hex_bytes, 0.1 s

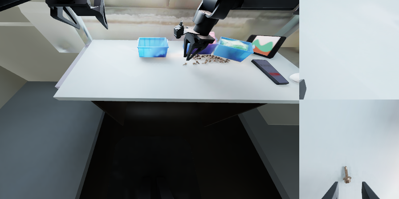R 170 231 358, -15 99 -5, -26 1 97, 24. L -206 124 377, -1 88 47, 100 1 0, 99. Base. Camera 273, 0 87 50, 100 0 0

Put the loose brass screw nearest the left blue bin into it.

7F880B8217EC7F97EDC23800800800800800800029800800800
